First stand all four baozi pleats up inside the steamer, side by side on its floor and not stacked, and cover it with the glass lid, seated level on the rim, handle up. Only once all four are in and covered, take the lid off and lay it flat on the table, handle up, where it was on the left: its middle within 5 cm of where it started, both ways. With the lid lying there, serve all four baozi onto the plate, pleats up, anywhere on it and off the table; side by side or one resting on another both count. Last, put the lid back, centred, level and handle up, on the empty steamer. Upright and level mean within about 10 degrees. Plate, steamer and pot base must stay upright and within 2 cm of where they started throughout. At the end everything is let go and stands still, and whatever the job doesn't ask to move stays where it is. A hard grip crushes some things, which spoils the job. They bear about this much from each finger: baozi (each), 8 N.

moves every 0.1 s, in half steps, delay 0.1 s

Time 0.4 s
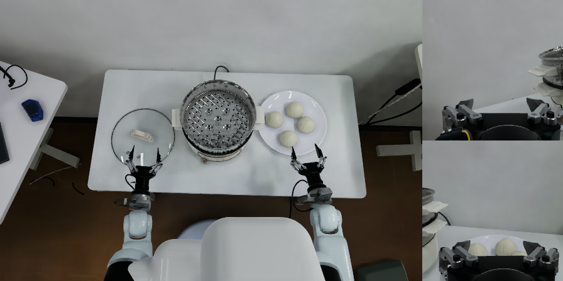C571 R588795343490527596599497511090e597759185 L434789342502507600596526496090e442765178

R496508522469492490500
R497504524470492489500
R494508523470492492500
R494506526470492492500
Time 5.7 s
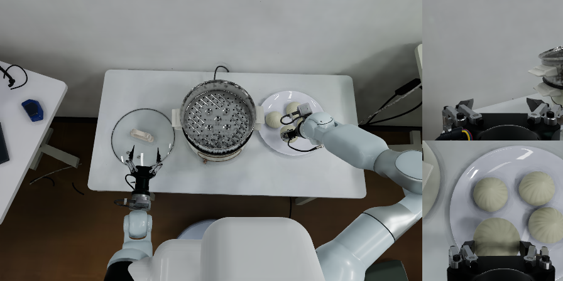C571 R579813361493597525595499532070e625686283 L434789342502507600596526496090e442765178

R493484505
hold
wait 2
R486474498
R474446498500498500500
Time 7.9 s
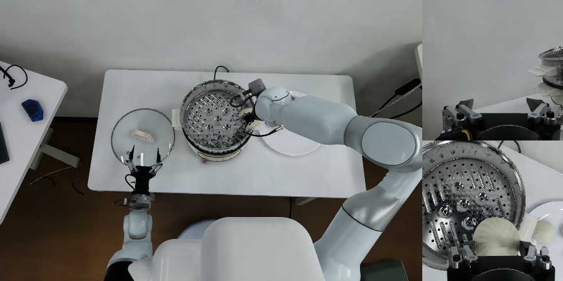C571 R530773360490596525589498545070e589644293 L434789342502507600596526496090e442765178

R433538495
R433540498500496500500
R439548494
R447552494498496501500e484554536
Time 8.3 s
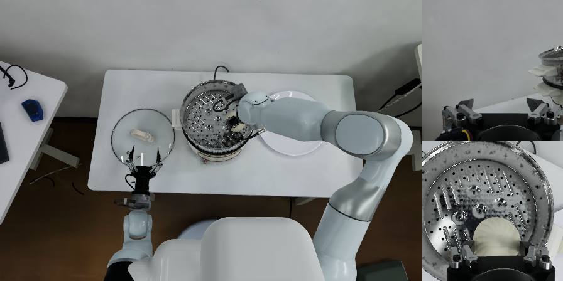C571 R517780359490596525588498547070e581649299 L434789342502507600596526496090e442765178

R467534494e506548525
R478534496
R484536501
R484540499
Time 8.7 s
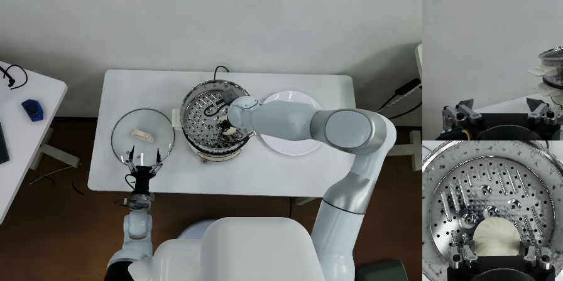C571 R512788359489596524588498548070e579657304 L434789342502507600596526496090e442765178

R486530498500498500500e509540516
R493524500e518540512
R494522499
R500520500
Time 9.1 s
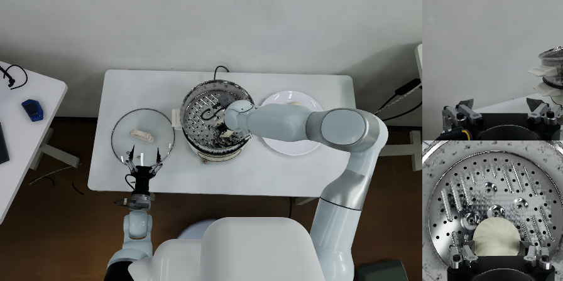C571 R511793358489597524587498549070e579662306 L434789342502507600596526496090e442765178

R498516501
R498516501
R497516500e509526506
R497518500e512528506
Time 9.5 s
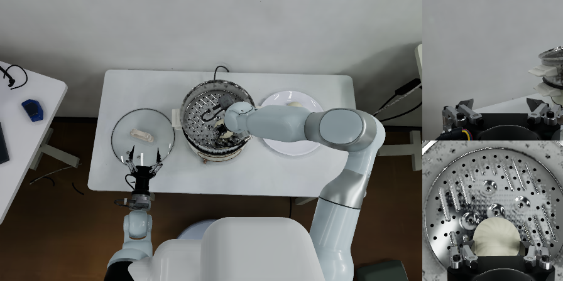C571 R510796359489596524587498549070e580665307 L434789342502507600596526496090e442765178

R497512500
R501504502
hold
hold
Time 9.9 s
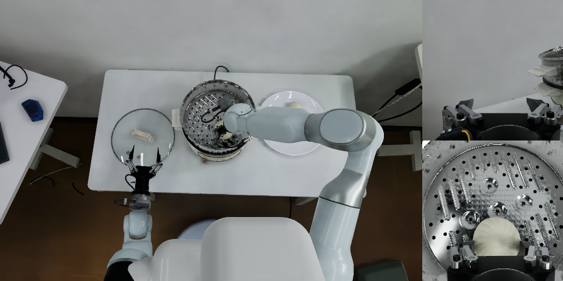C571 R510797358489597524587498548070e581668308 L434789342502507600596526496090e442765178

hold
hold
hold
R500500500500500500520
R500500500500500500520
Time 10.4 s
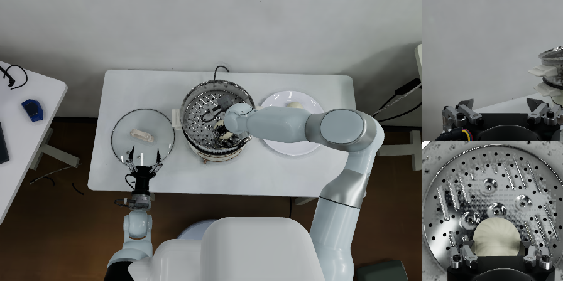C571 R510797359489596524588498548075e581668308 L434789342502507600596526496090e442765178

R500500500500500500515
hold
hold
hold
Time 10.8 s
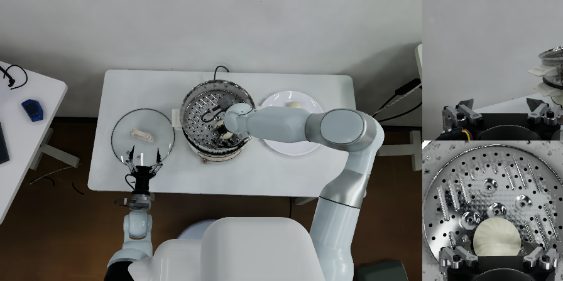C571 R510797359489596524588498548090e582666307 L434789342502507600596526496090e442765178

hold
R503472498
R508444494
R522412504504498502500
R539398510505496504500
R554418521507498503500
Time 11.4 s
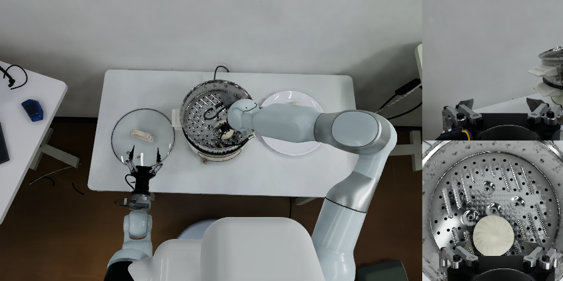C571 R515783358488596524586498550090e587660303 L434789342502507600596526496090e442765178

R559446525508498504500
R565472520505498504500
R571480521502500503500e536474468
R571486521502500503500e525472470
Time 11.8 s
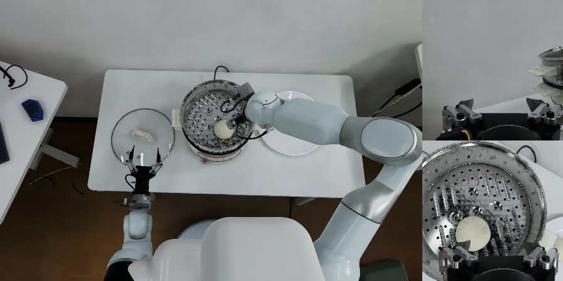C571 R526776362484595527585499552090e598655295 L434789342502507600596526496090e442765178

R574488529506498501500
R572492525507498503500
R572496523e523484474
R572498523503500505500e513480476
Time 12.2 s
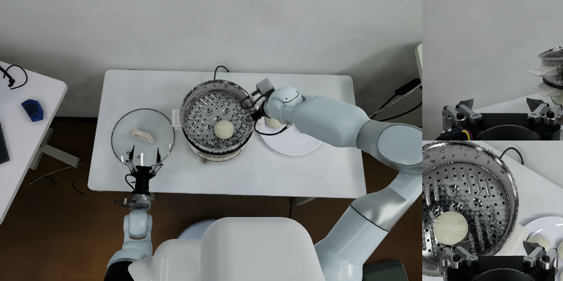C571 R540775366482594529584499554090e604653290 L434789342502507600596526496090e442765178

R574498526
R573504524506498501500
R570510524505498504500
R568522521503500505500e511504495
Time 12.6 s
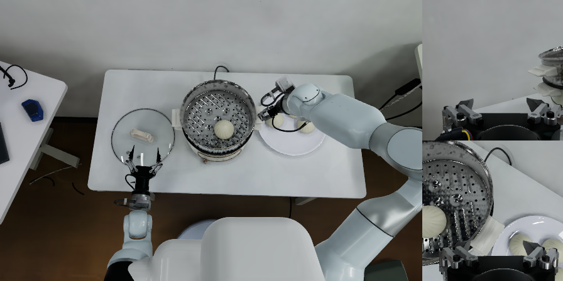C571 R553775372479592532582499557090e607652287 L434789342502507600596526496090e442765178

R565532520505500504500e503506500
R561544514504496499500
R552552512504496502500
R545562508502498503500
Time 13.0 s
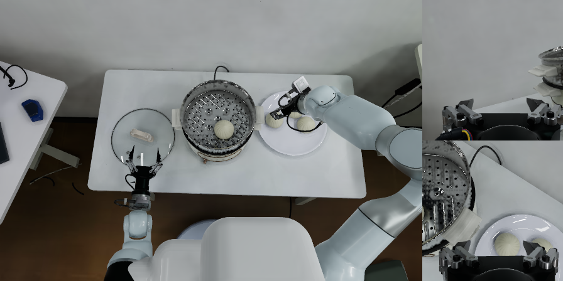C571 R564782376476590536581498559090e610656288 L434789342502507600596526496090e442765178

R538568505502498503500
R526572502502498503500
R522576499502498503500
R515576497
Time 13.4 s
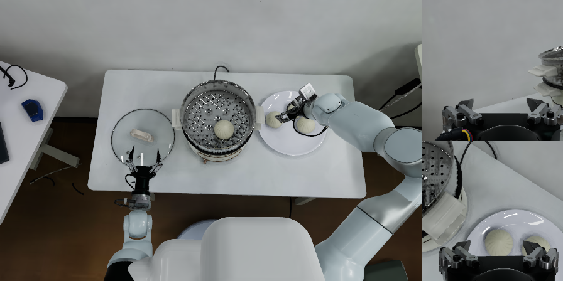C571 R570795378473588538580498560090e612665290 L434789342502507600596526496090e442765178

R512574496501498502500e512560514
R502546496e511542505
R503540498502500503500
R502538503
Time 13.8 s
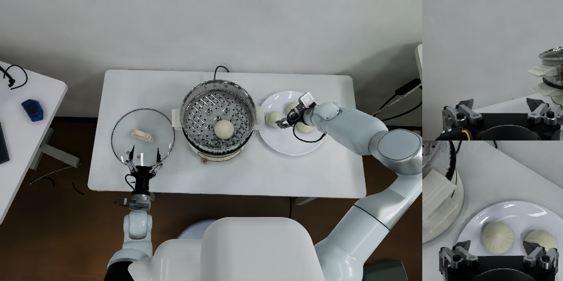C571 R571806378472587540579498561090e613674293 L434789342502507600596526496090e442765178

R505544497500498500500
R502532499
R497524500
R497520500501498502500
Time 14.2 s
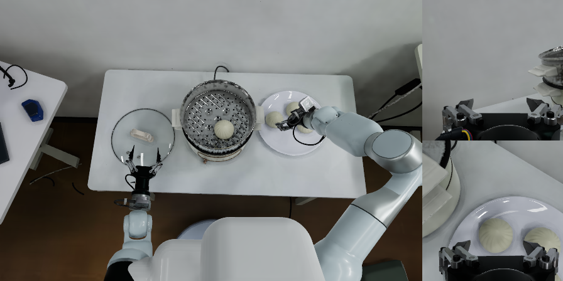C571 R573813378472587540579498561090e613678294 L434789342502507600596526496090e442765178

R497518500e504520499
R499516498
R500514500
R500516500501500502500
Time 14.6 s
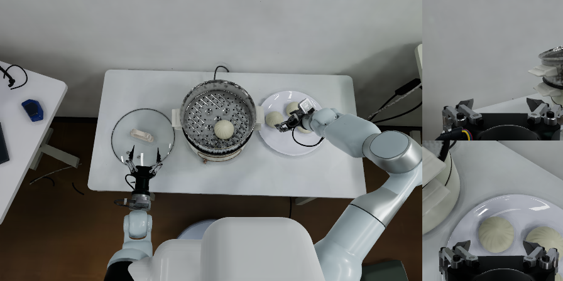C571 R573816378471587540578498562090e613681295 L434789342502507600596526496090e442765178

R498516501
R499510498
R497502500
R496500501
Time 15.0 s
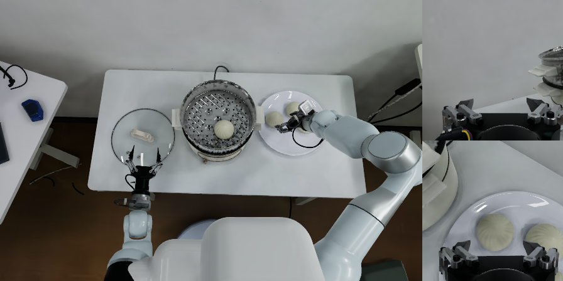C571 R574818378471587540579498562090e613683295 L434789342502507600596526496090e442765178

R496500501
R496500501
R496498501
hold
hold
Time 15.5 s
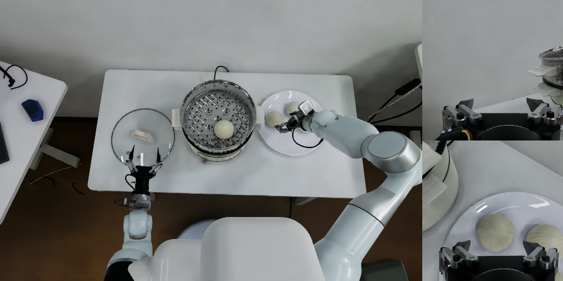C571 R573818378470587540578498562090e612684296 L434789342502507600596526496090e442765178

hold
R491520511
R483540521
R477558523
R477564523
R481554518
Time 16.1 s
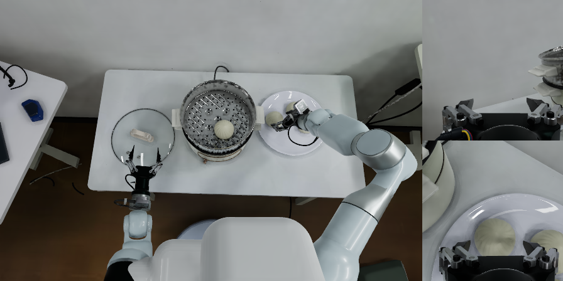C571 R570827383470586541578498562090e608691299 L434789342502507600596526496090e442765178

R486542512e484544509
R492522506500498500479e497526502
R499510498500500500479
R502502499500500500484
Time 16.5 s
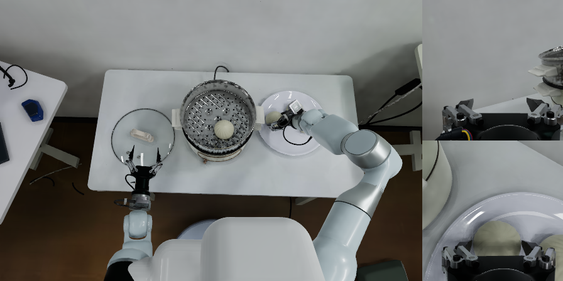C571 R567832385470586540578498563074e605697301 L434789342502507600596526496090e442765178

R502502499500500500495
hold
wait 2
R502478499
R502454499
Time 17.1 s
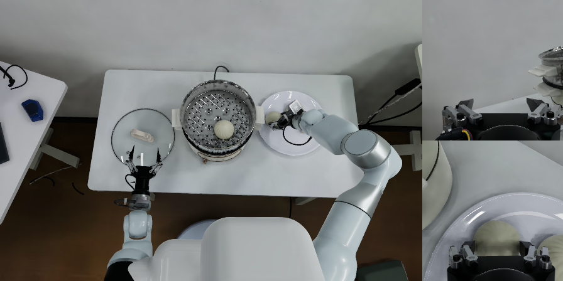C571 R567831384470587540578498563071e606695301 L434789342502507600596526496090e442765178

R495418503
R490400502
R482410503e530446474
R484430501e527464476
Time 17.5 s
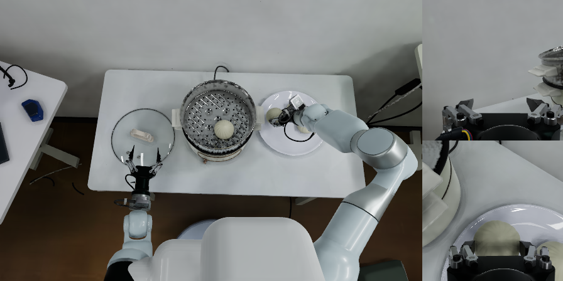C571 R565815384470587540577498563071e609686298 L434789342502507600596526496090e442765178

R488462501
R496484505
R501496502
hold
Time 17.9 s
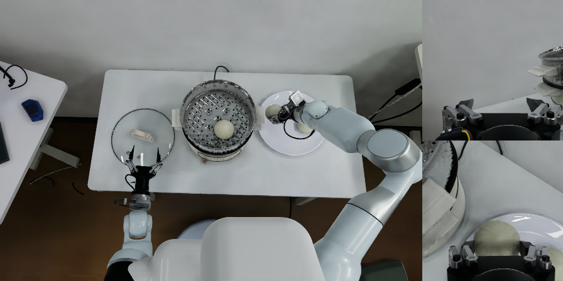C571 R564811384470586540578498563071e612681295 L434789342502507600596526496090e442765178

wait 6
R503470500500496500500
R506442501500492500500
R513404508501490502500
R517386507501488502500
R512374511503486500500e529450458
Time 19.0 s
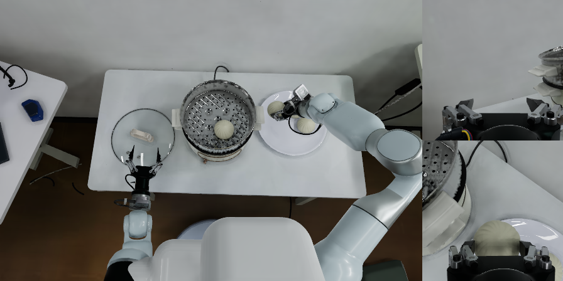C571 R565795383466587537572499569071e614674291 L434789342502507600596526496090e442765178

R503374508503484498500e526454460
R473390504504482502500
R452408497504480502500
R438446488500482500500
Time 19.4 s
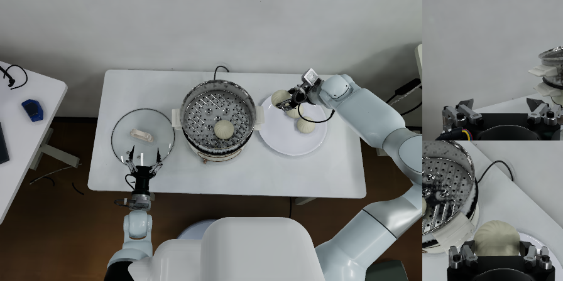C571 R562774382462586533563499578071e617665286 L434789342502507600596526496090e442765178

R428470487500484500500
R425494484500486500500
R426504481500488500500
R425512480500488500500
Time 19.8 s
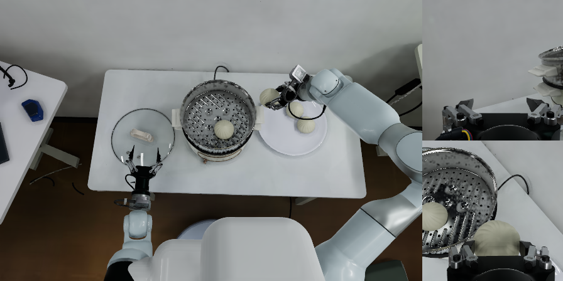C571 R548770380459586530556498583071e613662288 L434789342502507600596526496090e442765178

R425516480500488500500
R425516480500488500500
R425518480498490501500
R423518481498490501500
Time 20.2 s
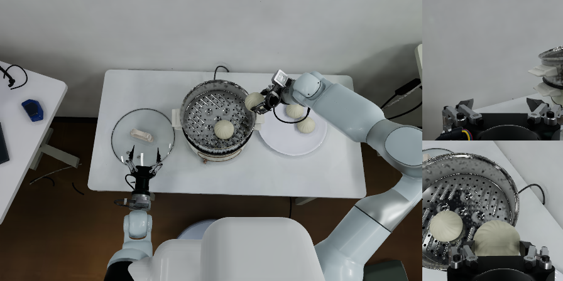C571 R534773376457586527550498587071e608662292 L434789342502507600596526496090e442765178

R425518480500488500500
R423518478500488500500
R423518478497490500500
R423518478497490500500
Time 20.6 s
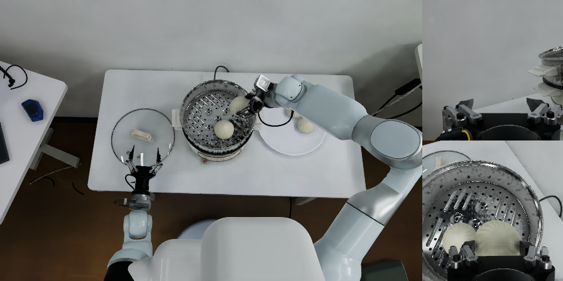C571 R520776373455586523543498590071e602664297 L434789342502507600596526496090e442765178

R425518480500488500500
R426518481500488500500
R426518481500490500500
R426518481500490500500
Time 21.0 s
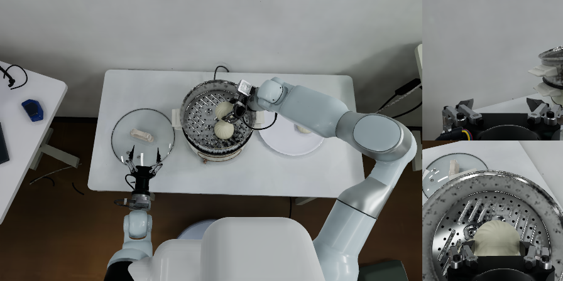C571 R506779370454586521537498593071e594665302 L434789342502507600596526496090e442765178

R425520480498490501500
R427526480498490501500
R433532481500490500500
R458524488500494500500
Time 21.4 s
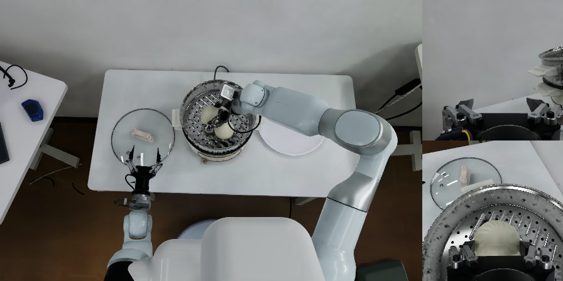C571 R493783366452586517531498595071e587668306 L434789342502507600596526496090e442765178

R471530491
R478536496500498500500
R477540492
R484530494500496500500e492530510
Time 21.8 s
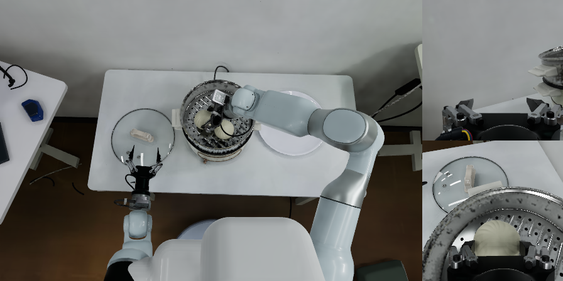C571 R488789365452586517529498596071e583672309 L434789342502507600596526496090e442765178

R490526497e500530507
R493522497
R499520498
R497518500
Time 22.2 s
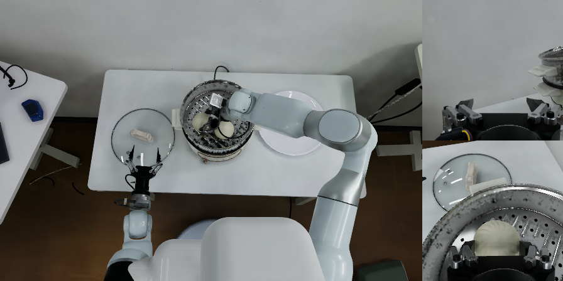C571 R487793364452586516528498596071e582677310 L434789342502507600596526496090e442765178

R497518500
R497518500
R499520498
R499514498e504520502
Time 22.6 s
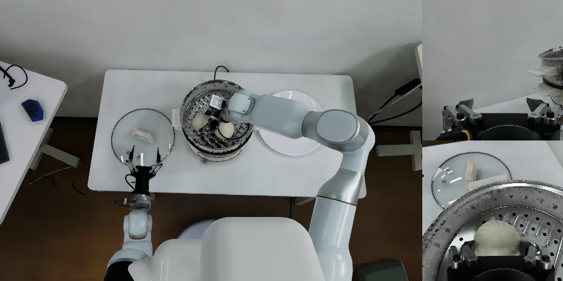C571 R486796365452586516528498596071e582679310 L434789342502507600596526496090e442765178

R499508498e506516501
hold
hold
hold
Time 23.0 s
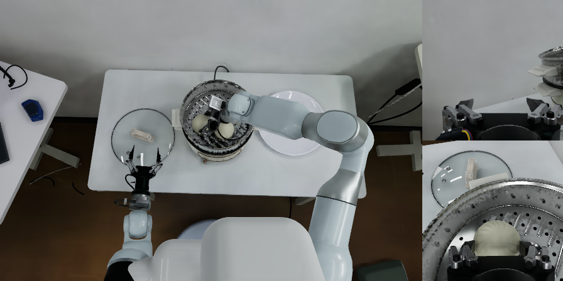C571 R486797364452586516528498596071e582680310 L434789342502507600596526496090e442765178

hold
R500502500500500500520
R500502500500500500520
R500500500500500500515
hold
